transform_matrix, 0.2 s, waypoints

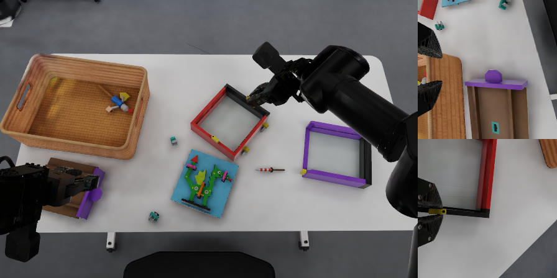R 626 -143 62, 28 42 -87, 85 -53 2, 9. L 344 280 157, 44 -14 -89, 24 97 -3, 35. Camera 146 -6 872, 39 -1 -92, 2 -100 2
right matrix: 0.450 0.849 0.276 0.626 0.740 -0.528 0.417 -0.143 0.500 0.017 -0.866 0.062; gripper: 0.009
left matrix: -0.868 0.239 0.436 0.344 0.198 0.971 -0.137 0.280 -0.456 -0.032 -0.889 0.157; gripper: 0.035

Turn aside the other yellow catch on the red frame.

right matrix: 0.449 0.850 0.274 0.622 0.740 -0.526 0.418 -0.147 0.500 0.015 -0.866 0.073; gripper: 0.026
left matrix: -0.915 0.124 0.385 0.340 0.079 0.988 -0.130 0.257 -0.396 -0.088 -0.914 0.151; gripper: 0.036
